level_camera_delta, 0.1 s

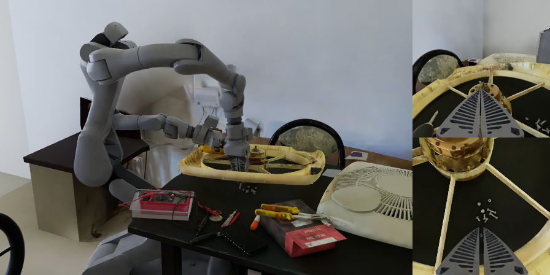R 140 801 1690, 12 99 -8, 80 -15 -58, 5. L 175 732 1878, 96 24 -10, -10 0 -100, 0. Camera 855, 0 34 94, 100 0 0

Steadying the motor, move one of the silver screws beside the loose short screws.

R501509499500500500495 L498506499500501502500
